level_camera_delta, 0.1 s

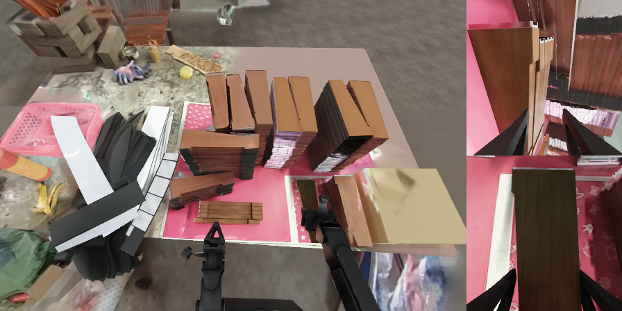R 307 765 124, 2 80 60, 100 -1 -2, 66. L -64 712 56, 2 32 95, 1 -95 32, 37. Base. Camera 806, -1 90 43, 100 1 0

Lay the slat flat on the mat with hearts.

R499509502500500500480 L502527498497500499501 B500500500
